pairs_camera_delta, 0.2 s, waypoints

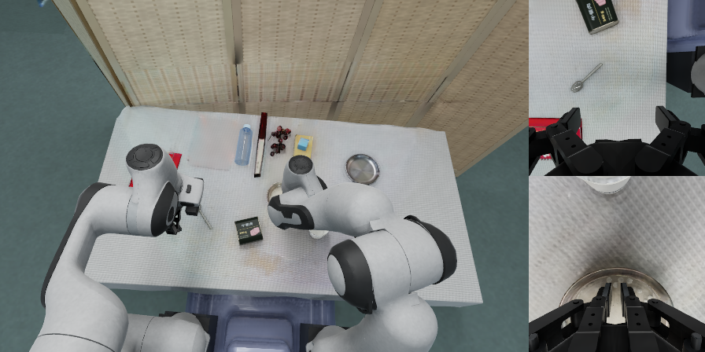R 98 104 1188, -1 42 91, -75 60 -28, 12. L -237 108 900, -2 45 89, -10 89 -45, 85. Camera 1162, 2 -42 -91

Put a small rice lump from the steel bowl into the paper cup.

R: position x=+1 y=+0 z=+0 rotation rx=+0.0 ry=-0.5 rz=-0.3 grip=-12
